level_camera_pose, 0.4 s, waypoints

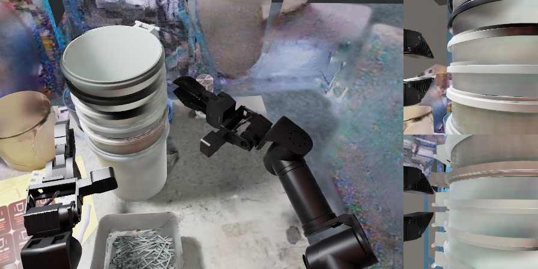R -49 612 716, -76 0 64, 1 -100 0, 29. L -318 608 548, -24 0 97, -1 100 0, 31. Camera 975, 2 75 66, 100 -2 0
R488653429424500564501400500029 L421652387476500597499600500031

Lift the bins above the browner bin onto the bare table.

R478652433424500565500400500029 L423652399476500597500600500029
